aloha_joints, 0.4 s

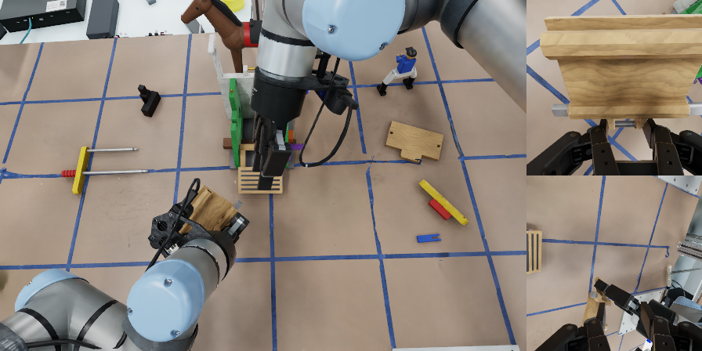R joints 109 -74 77 -68 -69 97, 397 4 292, -51 22 -83, -86 -19 48, 43. L joints -119 -83 -142 -17 98 286, 339 76 136, 46 -10 -88, 63 -66 41, 41. Camera 175 -20 791, 40 4 -91, -2 -100 -5
[-2.072, -1.452, -2.475, -0.305, 1.704, 4.990, 0.47, 1.900, -1.284, 1.351, -1.186, -1.201, 1.686, 0.50]

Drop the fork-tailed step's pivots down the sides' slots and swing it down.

[-2.215, -1.516, -2.429, -0.252, 1.838, 4.987, 0.01, 1.900, -1.284, 1.351, -1.186, -1.201, 1.686, 0.50]
